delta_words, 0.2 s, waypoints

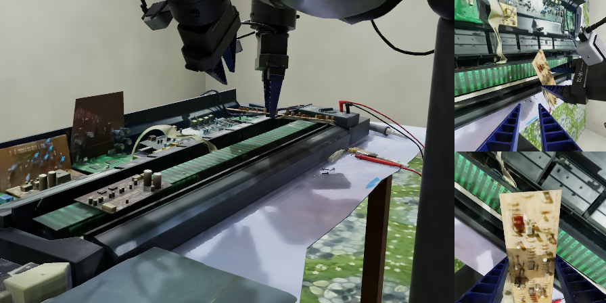R 83 201 1028, -10 98 -18, -5 18 98, 62. L -1 110 899, 19 70 69, 45 -68 58, 26. Camera 314, 0 26 96, 100 0 0

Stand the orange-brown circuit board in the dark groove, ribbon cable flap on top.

R left 14 up 11 near 7 tipnear 7 cw 7 close 14 L left 5 down 3 away 11 tipaway 1 tipright 5 close 1
